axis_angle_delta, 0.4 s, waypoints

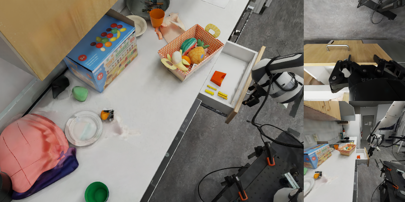R 433 -244 -59, 28 11 -95, -35 94 1, 88. Camera 348 439 906, 34 -29 -89, -65 -76 0

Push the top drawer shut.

position: 7.8 2.5 -0.6; rotation: 0.29 -0.96 0.00 4.6; gripper: 8.8
